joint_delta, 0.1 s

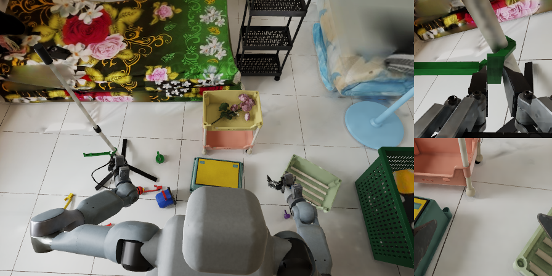R joints -94 55 38 106 28 -19 -13, 429 -329 241, 79 21 -57, 26 -97 0, 101. L joints 51 -17 34 -99 -64 -10 -59, 464 536 270, 78 50 -39, 34 -85 -41, 16. Camera -48 40 1535, 45 1 -89, 6 -100 2

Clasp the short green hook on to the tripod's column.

L516520492498458427557484
